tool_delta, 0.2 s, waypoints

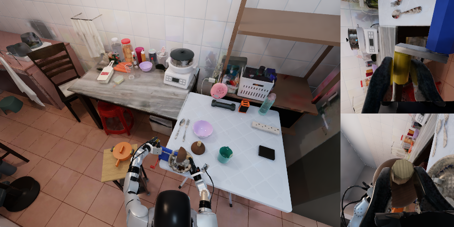R 107 918 410, -33 -22 92, 15 95 29, 25. L -108 900 537, 43 42 80, -16 91 -39, 20. Camera 1034, -1 76 65, 100 2 0

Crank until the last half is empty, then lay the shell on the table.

R489496504502496502475 L510498472508504499480
